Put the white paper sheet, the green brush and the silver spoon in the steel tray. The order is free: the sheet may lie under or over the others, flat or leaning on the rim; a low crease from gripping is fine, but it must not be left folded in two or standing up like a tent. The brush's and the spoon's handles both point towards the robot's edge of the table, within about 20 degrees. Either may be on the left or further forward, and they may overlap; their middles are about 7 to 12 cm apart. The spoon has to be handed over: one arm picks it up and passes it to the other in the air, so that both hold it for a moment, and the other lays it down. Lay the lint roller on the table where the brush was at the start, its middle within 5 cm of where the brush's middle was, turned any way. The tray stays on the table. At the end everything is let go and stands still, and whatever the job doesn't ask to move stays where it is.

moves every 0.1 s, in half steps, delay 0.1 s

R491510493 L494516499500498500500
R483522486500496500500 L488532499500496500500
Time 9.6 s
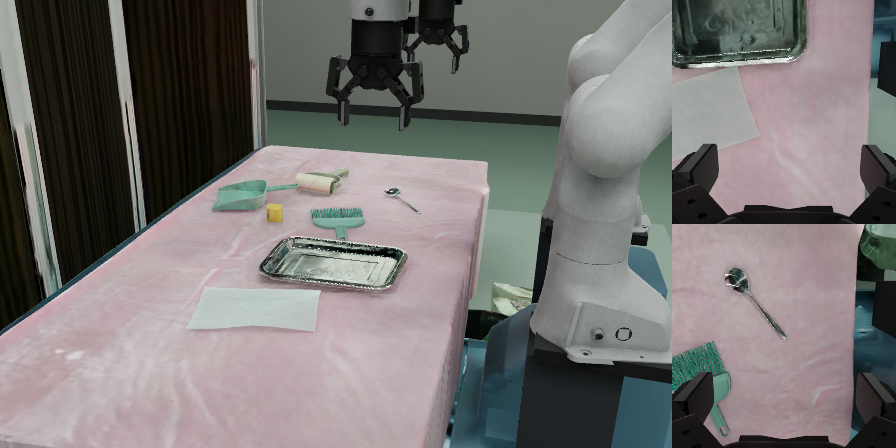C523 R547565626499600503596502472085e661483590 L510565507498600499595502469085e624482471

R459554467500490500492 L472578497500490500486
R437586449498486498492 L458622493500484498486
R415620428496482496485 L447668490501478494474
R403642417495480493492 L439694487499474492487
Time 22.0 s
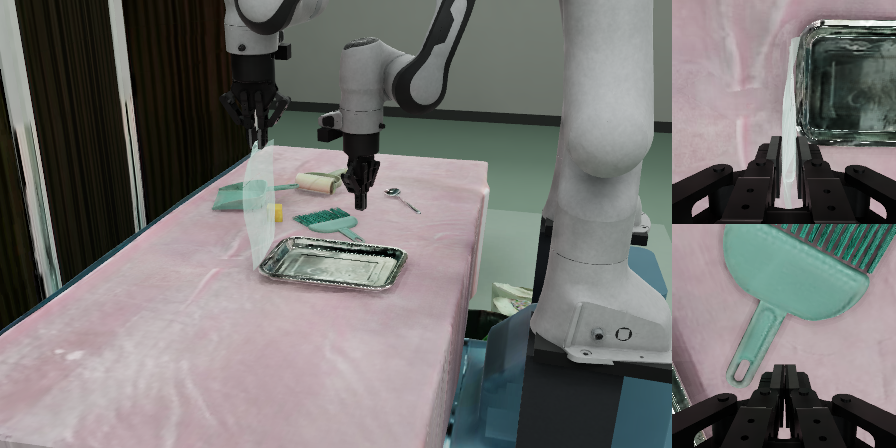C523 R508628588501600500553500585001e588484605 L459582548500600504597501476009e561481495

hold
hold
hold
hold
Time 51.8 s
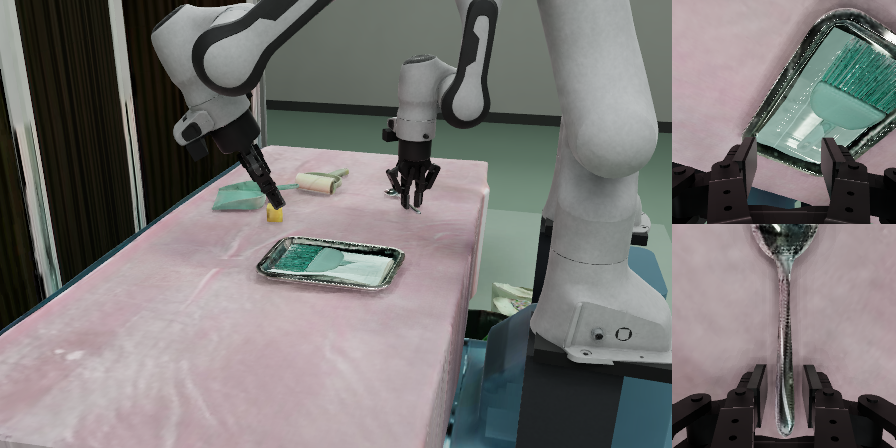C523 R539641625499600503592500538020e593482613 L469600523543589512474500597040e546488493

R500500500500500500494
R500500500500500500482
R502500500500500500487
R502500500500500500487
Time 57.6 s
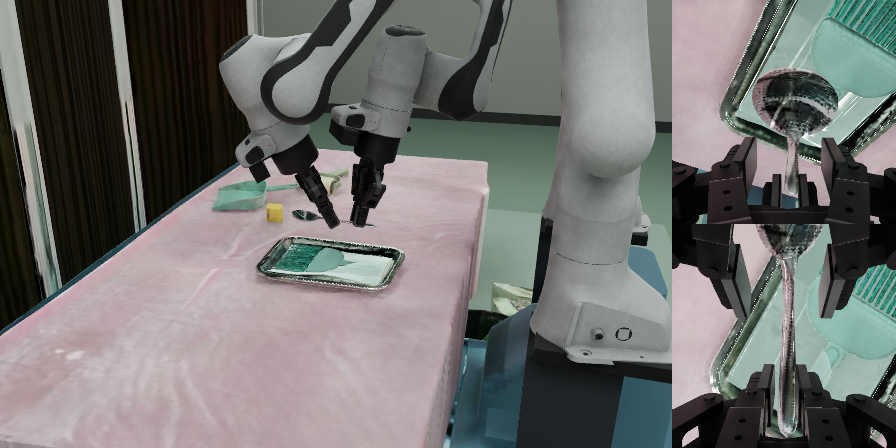C523 R504614534478597493475501597013e590483594 L492612531543589511476499597040e556483493

R504502502 L497508508500502500486
R504502500 L495506506500502500492
R504502500 L497506506498502500484
R504502500 L497506506498500500492
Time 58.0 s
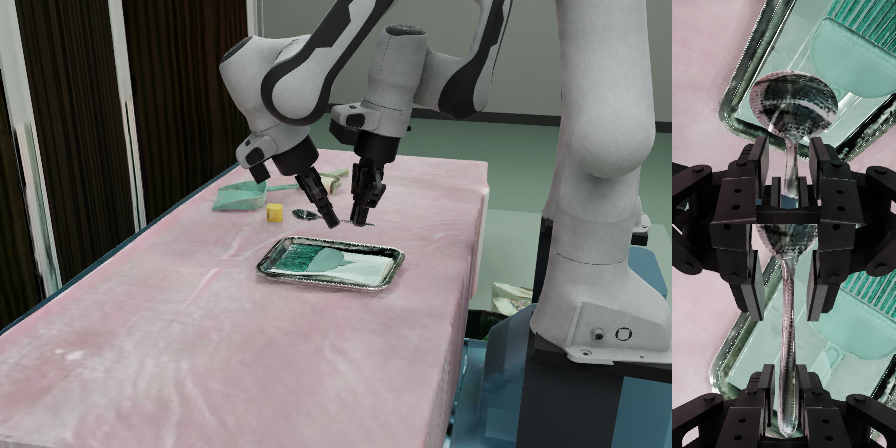C523 R504614534477597493475501597013e590483594 L492612531543589511476499597026e556483494

L496506504498500500474
L496506502498500498482
L494504499498500500483
R501498494 L492502499498500500487
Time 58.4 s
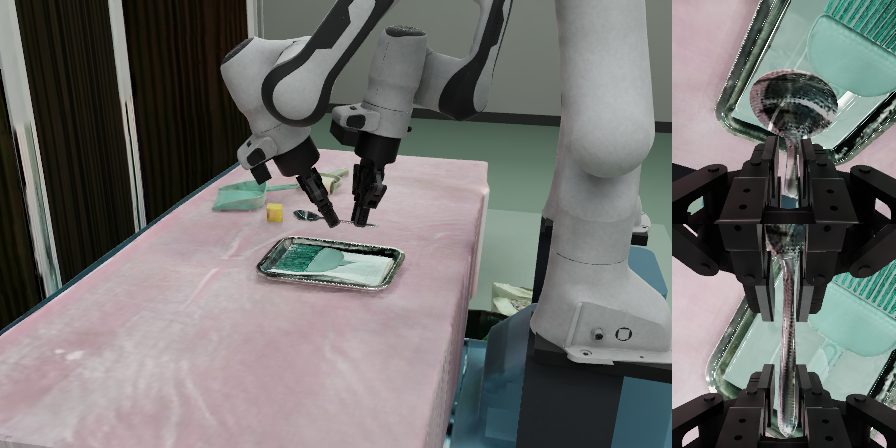C523 R505615535478597494476501597013e590483594 L493613532544589511477499597014e555483494

R499496494 L492502497498500500487
R499496494 L492502497498500500487
R499496494 L492502497
R499496494 L492502497
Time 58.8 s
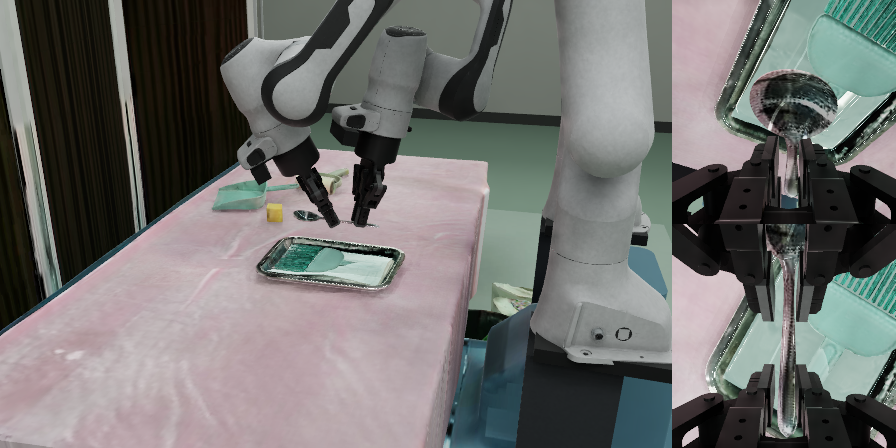C523 R505615535478597494476501597013e590483594 L493613532544589511477500597014e555483494

R498498496 L492502499
R500498496 L494502499
R500498496 L494502499
R500498496 L494502499
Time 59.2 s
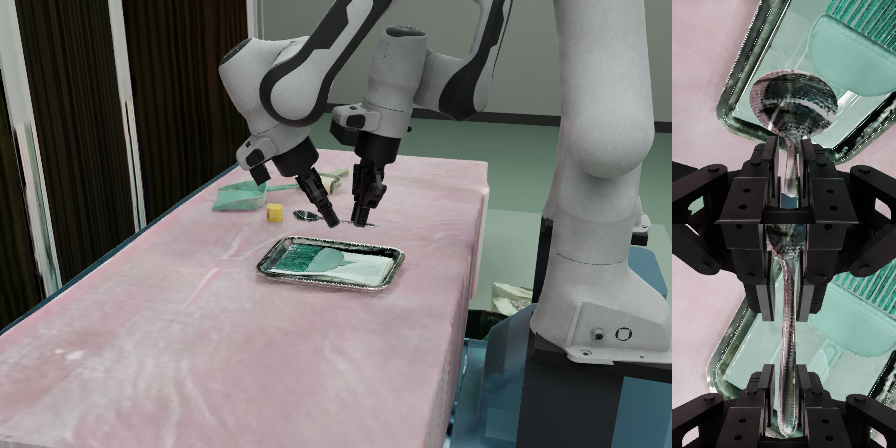C523 R505615535478597494476501597013e590483594 L493613532545589511477500597014e555483494

R500498496 L494502499
R500498496 L494502499
R500498496 L494502499
R500498496 L494502499
L494502499
L494502499
R500498498502500502523 L494502501
R500498498502498502523 L494502501
R500498498502500500523 L494502501
R500498504502500500515
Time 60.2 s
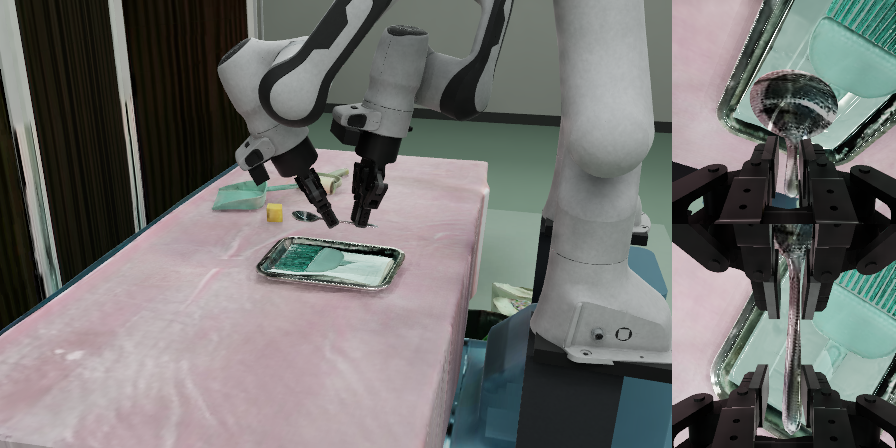C523 R505613533477597493474501597033e591483593 L491613532544589511476500597014e554483494

R510500521 L504498498
R524502535500506496500 L508496497
R555494568500502496500 L513500495500508498490
R584482594501498494500 L515506494501516494490
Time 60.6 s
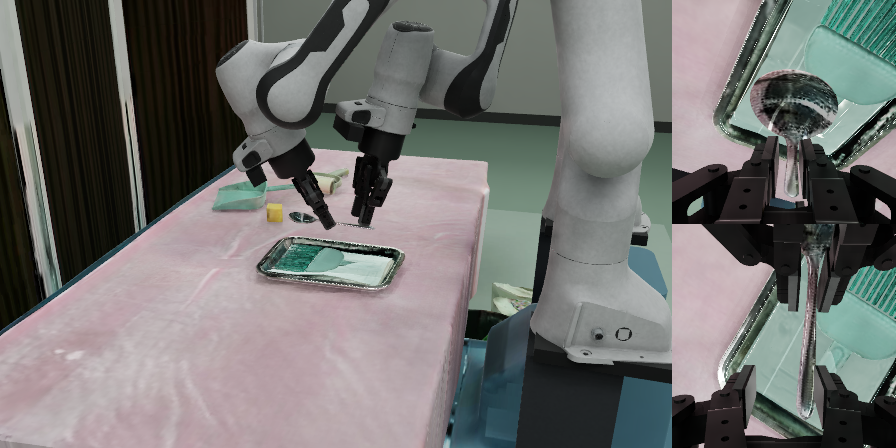C523 R507612534477597493474501597036e596481593 L491614532544589511477500597014e553484495

R567484642503486494507 L523528489502538486490
R538490681506478497507 L530550483502558478490
R505502706506474497509 L528578485503564474490
R485514710505472494500 L521600488501562474490
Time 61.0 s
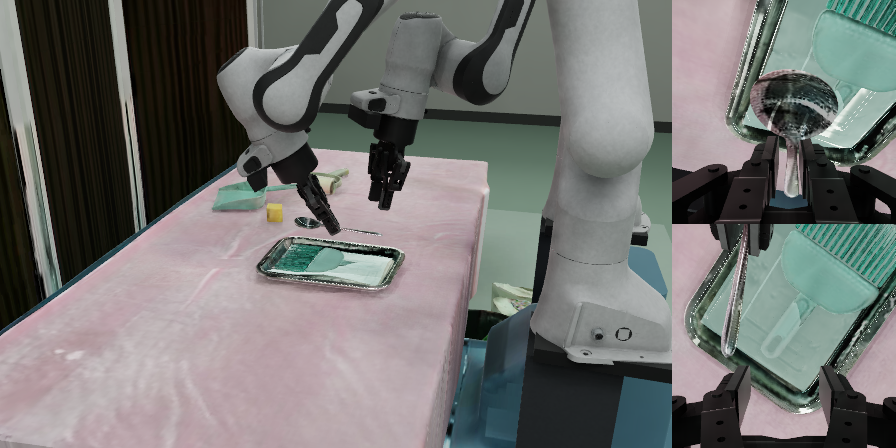C523 R514610554481598493464500593043e606477594 L495619530550587501497500600014e549487497

R476522703503470492505 L513596493500542480490
R474528694501468490500 L506584497500526484490
R475530686501468488500 L500558498501514490490
R474532680500468486500 L494536495502510496490
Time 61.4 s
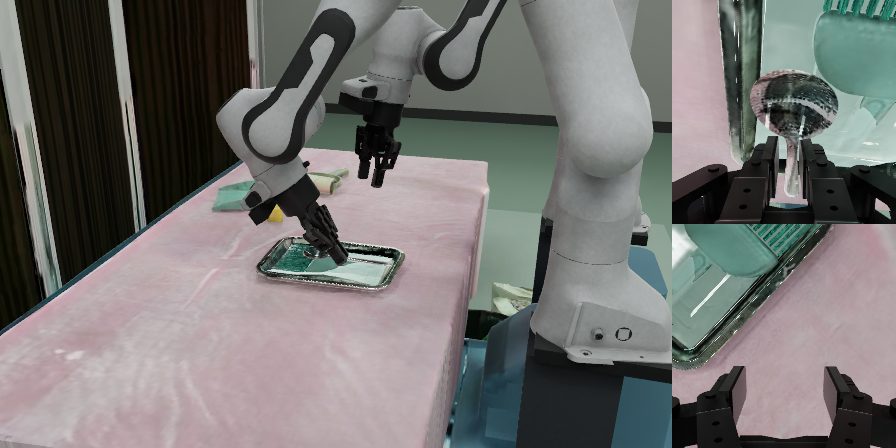C523 R511610582483598494451497587047e609476597 L497632530557582492513501599014e540494502

R468534676500468486500 L492520495504508498490
R463538675498468486500 L494512495504506500490
R456542678498466486507 L496508496504506500490
R456548682500466486507 L496510496
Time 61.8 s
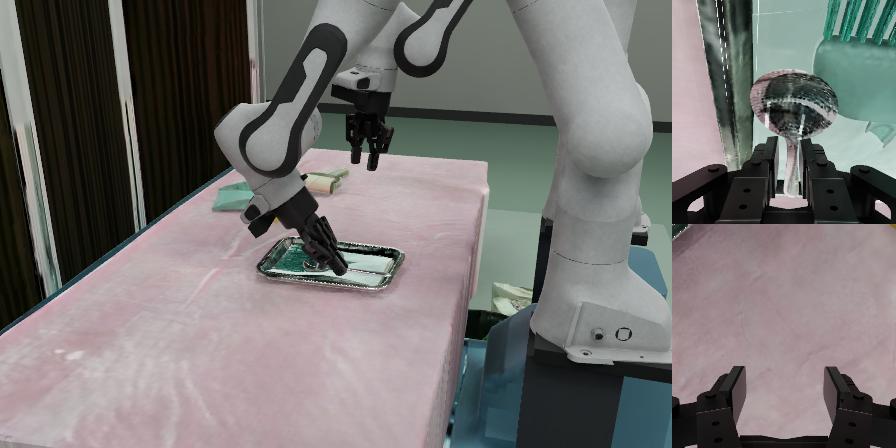C523 R509611609488599495438497579047e606477603 L497636530558581491514500599014e537498503

R455550686502464486509 L496510496
R455552688502464486500 L496510496
R457554690501464488500 L496510496
R457554692501464488500 L496510496
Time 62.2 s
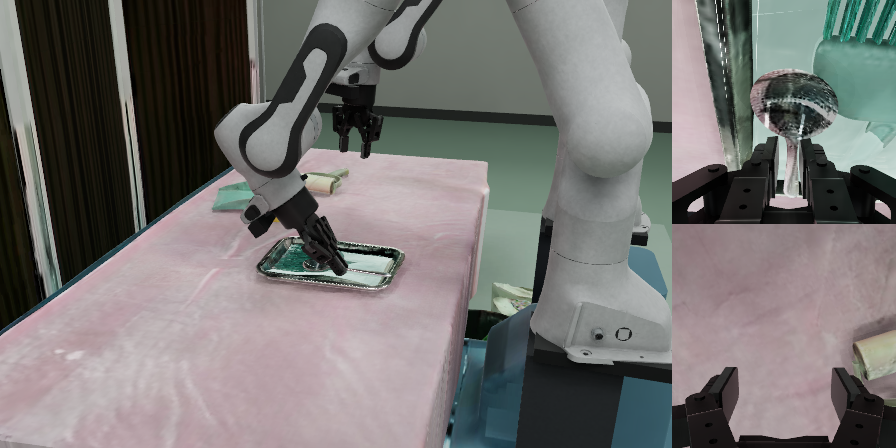C523 R504613636493600497426497567056e598480613 L497636530558581491515500599014e537498503

R459554691503464488500 L496510496
R459556689503466488500 L496508496
R464562665503470490505 L496504496
R466570643501474490505 L496502496
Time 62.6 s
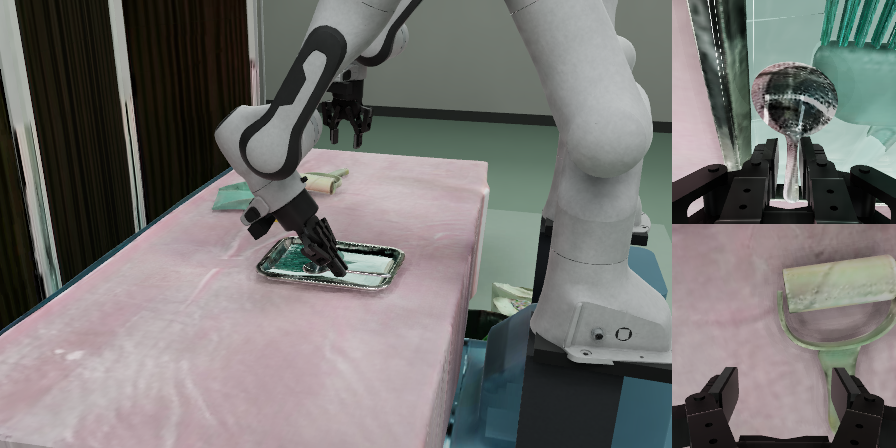C523 R499615663497600500415497553056e591486624 L497638530557581491516499599014e536498503

R477574596499482492505 L498498498
R483576559499488492500 L498496498
R492564531497492494500 L500494500
R496550518497494494500 L500494502
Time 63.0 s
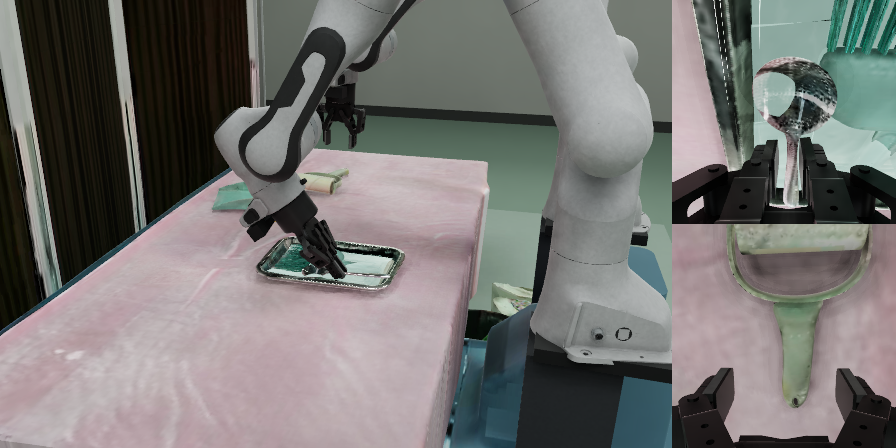C523 R496621676499600501412498547061e585493631 L496638529557582491517499599013e536498503

R498538514498496496500 L502494502
R500530514 L504494502
R502530514 L504496502
R502530514 L504496502
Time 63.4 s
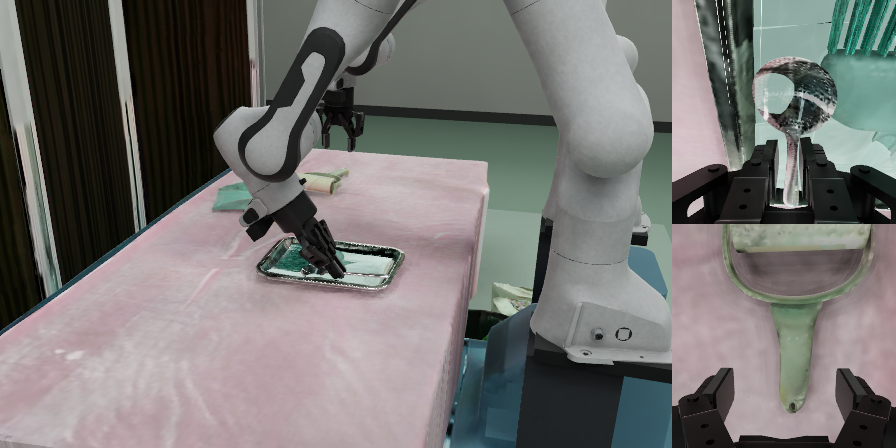C523 R495622677499600501411499546061e584494633 L496638529557582491517499599013e536498503

R503530512 L504496500
R501524512 L502496500
R501516510 L502496500
R501506508 L502496500
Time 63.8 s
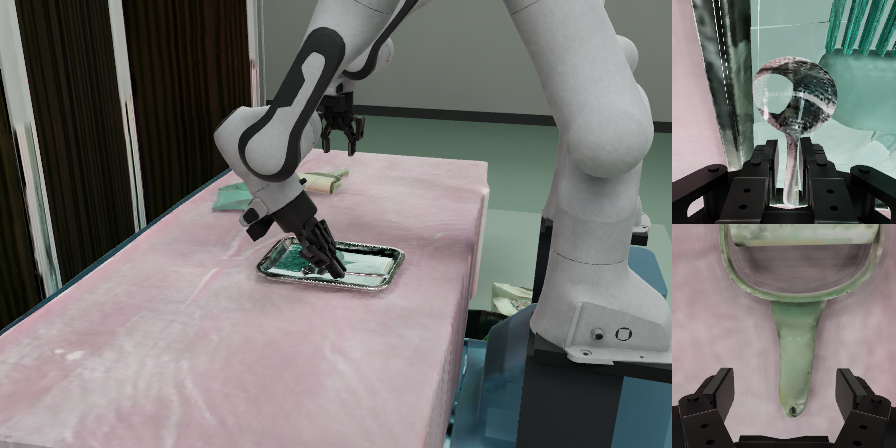C523 R496626678501600500411501545061e582496634 L496638530557582491517499599013e536498503

R500496504 L502496500
R500492500 L502496500
R500492496 L502496500
R503494494 L502496500
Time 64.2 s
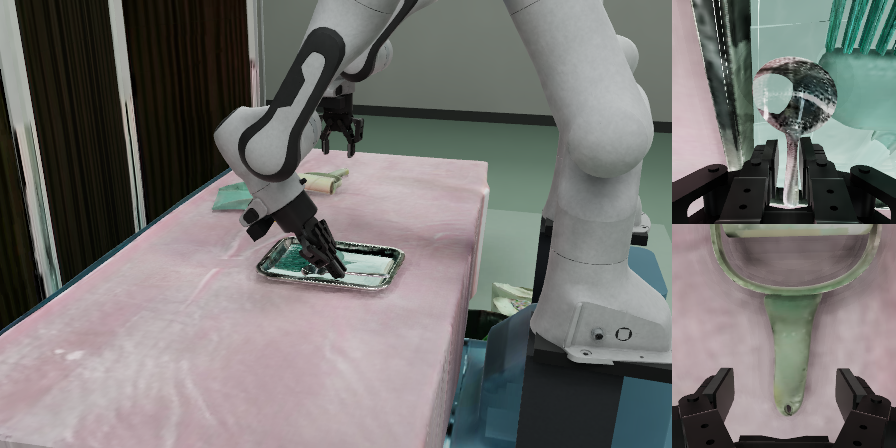C523 R495627679500600500411500545061e582497635 L496638530557582491517499599013e536498503

R505494492
R505494494
R505494494
R505494494
R505494494
R504494496
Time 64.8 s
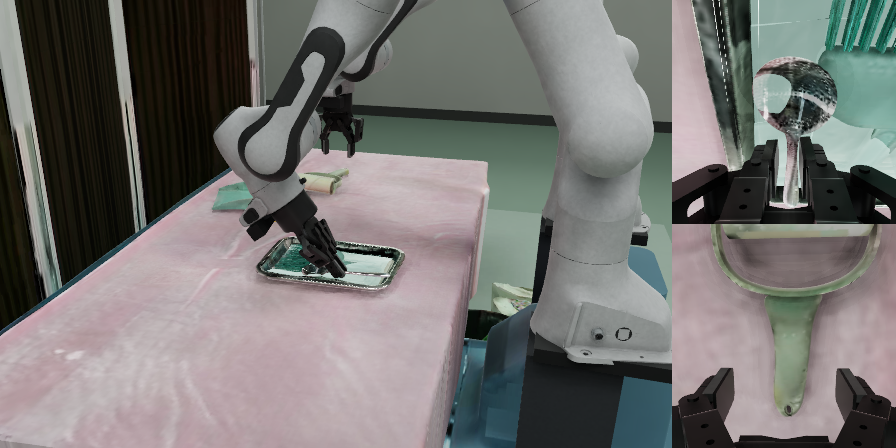C523 R495627679501600500411501545061e582497635 L496638530557581491517499599013e536498503

R504496496
R504498496
R504500496
R504502498
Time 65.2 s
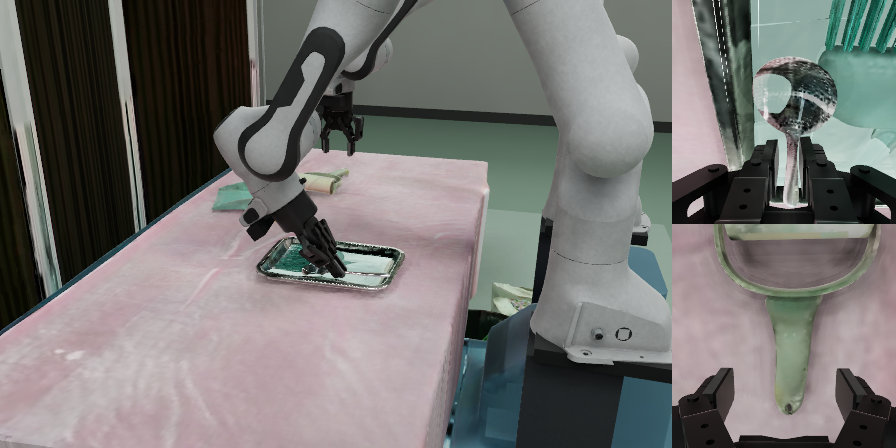C523 R495626679501600500410501545061e582496635 L496638530557581491517499599013e536498503

hold
hold
hold
hold
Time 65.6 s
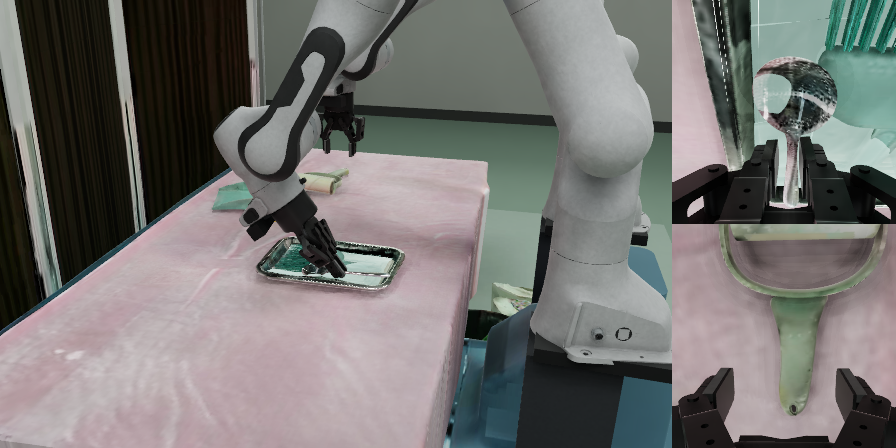C523 R496626678501600500410501544061e582496635 L496638530557581491517499599013e536498503

hold
R496516502 L502498500500498500514
R492532499 L502498500500498500512
R490554499500502502500 L502496500500498500512
R488574499 L502496500
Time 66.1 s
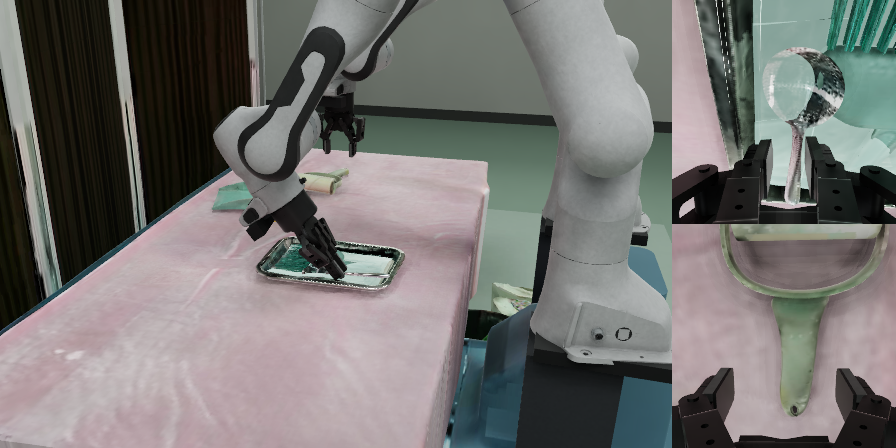C523 R496627678501600500410501544061e582497635 L496637529557581491516499599026e536498503

R486580500 L502482502
R486580502500504500500 L502468502
R485564504 L500426498501500510500
R485548508 L499390494504500521500
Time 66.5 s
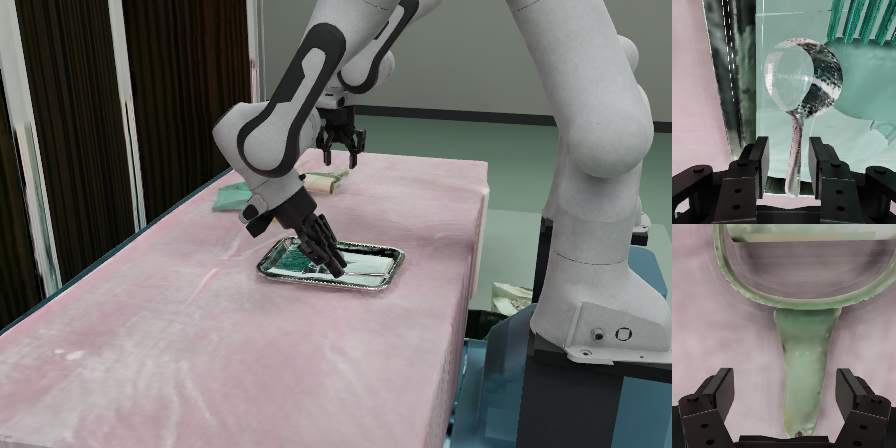C523 R497636676501600499410501545061e580500637 L496634530557582491516499599026e539495501

R483530510502504500494 L500370484506500539500
R481520512502502500494 L505364474508502553500
R480516514502502500486 L509386469508502557500
R481516512502504500491 L514410465506502555500
